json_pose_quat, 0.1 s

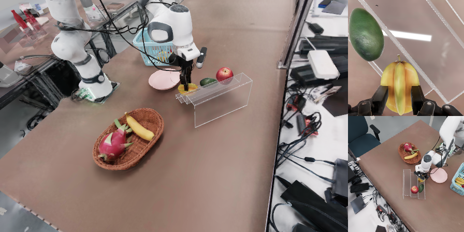R 545 102 93, 0 0 -100, 13 -99 0, 36. Camera 880 -591 706, -38 57 -73, 90 41 -15
{"arm": {"position": [0.545, 0.102, 0.093], "rotation": [0.000, 0.998, 0.066, -0.002], "gripper": 0.036}}

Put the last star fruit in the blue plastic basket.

{"arm": {"rotation": [0.000, 0.998, 0.066, -0.001], "gripper": 0.033}}
